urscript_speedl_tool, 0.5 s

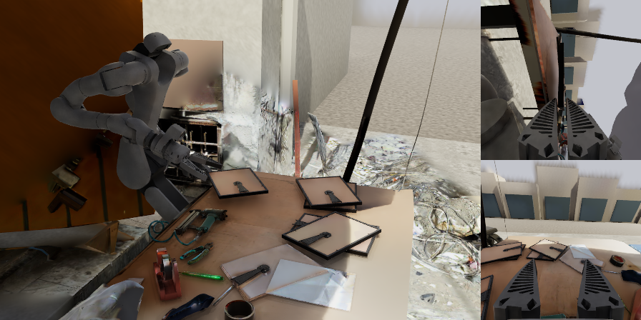R -99 599 1522, 87 35 -34, -35 -4 -93, 119. L -147 802 2014, 72 4 -70, 2 -100 -4, 21. Camera 842, 0 34 94, 100 0 0

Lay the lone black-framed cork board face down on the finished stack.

speedl(in_tool([0.000, 0.000, 0.000, 0.00, 0.00, 0.00]), a=5) # right
rq_move(3) # right
speedl(in_tool([-0.002, 0.001, -0.001, 0.00, -0.02, 0.00]), a=5) # left
rq_move(255) # left
